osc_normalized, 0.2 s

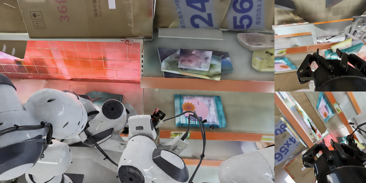R 187 -30 308, 86 -16 -49, -34 54 -77, 31. L 247 124 76, 31 6 -95, 5 100 8, 74. Camera -336 -5 1086, 63 4 -78, 7 -100 0

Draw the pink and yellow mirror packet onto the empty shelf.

[-0.003, 0.096, -0.281, -0.151, -0.165, 0.135, 0.28, 0.062, 0.170, 0.030, -0.065, 0.146, 0.217, -0.69]
